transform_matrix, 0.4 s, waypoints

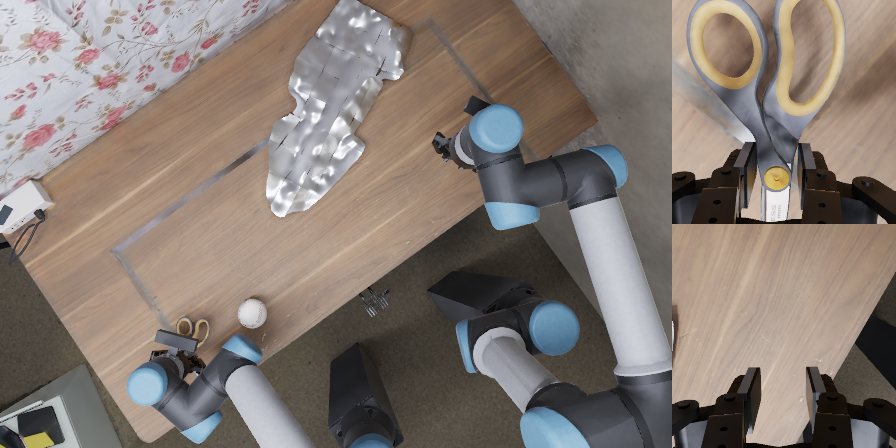R 426 -275 313, 1 0 -100, -90 -44 -1, 28. L 431 488 67, 0 0 -100, -78 -62 0, 24. Camera 412 47 1429, 5 -4 -100, -59 -81 0
right matrix: 0.442 -0.897 0.007 0.426 -0.897 -0.442 0.000 -0.275 0.003 -0.006 -1.000 0.313; gripper: 0.028
left matrix: 0.624 -0.782 0.003 0.431 -0.782 -0.624 0.000 0.488 0.002 -0.002 -1.000 0.067; gripper: 0.024

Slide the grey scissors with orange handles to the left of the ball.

right matrix: 0.442 -0.897 0.007 0.426 -0.897 -0.442 -0.001 -0.275 0.004 -0.005 -1.000 0.313
left matrix: 0.611 -0.791 0.000 0.401 -0.791 -0.611 -0.007 0.520 0.005 0.005 -1.000 0.058; gripper: 0.000
